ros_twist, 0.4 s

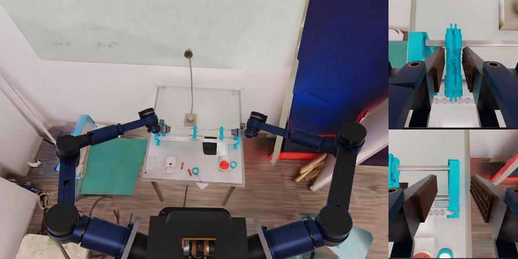R 583 -247 134, 49 -3 -87, -5 -100 1, 38. L 615 195 104, 50 -2 -87, -4 -100 0, 21. Camera -89 18 1334, 50 0 -87, 1 -100 1

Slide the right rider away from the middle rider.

right_twist: {linear: {x: 0.004, y: 0.034, z: 0.009}, angular: {x: 0.00, y: 0.00, z: 0.00}}
right_gripper: {position: 0.040}
left_twist: {linear: {x: 0.000, y: 0.000, z: 0.000}, angular: {x: 0.00, y: 0.00, z: 0.00}}
left_gripper: {position: 0.016}
